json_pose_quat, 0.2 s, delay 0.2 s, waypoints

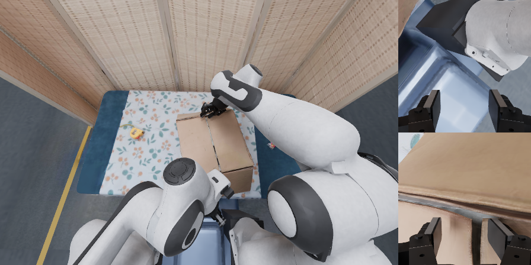R 563 -19 201, -13 52 -84, 21 -82 -54, 42. L 113 -57 291, -32 -31 -90, -64 -63 44, 42. Camera 174 2 889, 39 2 -92, 5 -100 0
{"right": {"position": [0.563, -0.019, 0.201], "rotation": [0.278, -0.952, -0.121, 0.035], "gripper": 0.042}, "left": {"position": [0.113, -0.057, 0.291], "rotation": [0.210, 0.897, -0.379, -0.089], "gripper": 0.042}}

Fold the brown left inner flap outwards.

{"right": {"position": [0.559, -0.019, 0.200], "rotation": [0.282, -0.951, -0.125, 0.037]}, "left": {"position": [0.112, -0.056, 0.288], "rotation": [0.214, 0.896, -0.378, -0.091]}}
